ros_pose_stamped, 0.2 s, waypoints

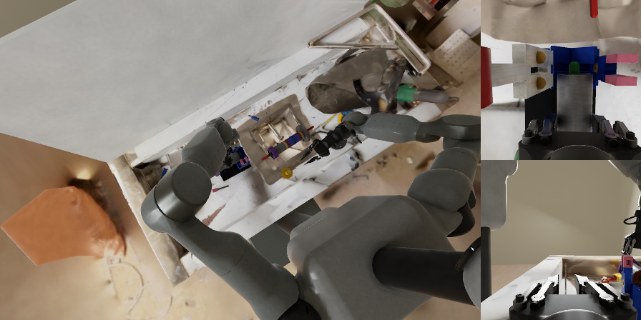R 256 -138 171, -12 99 3, 99 12 1, 24. L 440 150 109, -16 3 -99, -99 4 16, 48. Camera 264 182 1069, 16 -9 -98, -52 -85 0
right_pose: {position: {x: 0.2559, y: -0.1379, z: 0.1711}, orientation: {x: -0.462, y: -0.523, z: -0.478, w: 0.534}}
right_gripper: {position: 0.0240}
left_pose: {position: {x: 0.4403, y: 0.1496, z: 0.1089}, orientation: {x: 0.690, y: -0.719, z: -0.067, w: 0.049}}
left_gripper: {position: 0.0478}

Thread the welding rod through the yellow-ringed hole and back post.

right_pose: {position: {x: 0.2553, y: -0.1392, z: 0.1691}, orientation: {x: -0.465, y: -0.523, z: -0.475, w: 0.534}}
right_gripper: {position: 0.0244}
left_pose: {position: {x: 0.4403, y: 0.1495, z: 0.1089}, orientation: {x: 0.690, y: -0.719, z: -0.067, w: 0.049}}
left_gripper: {position: 0.0373}
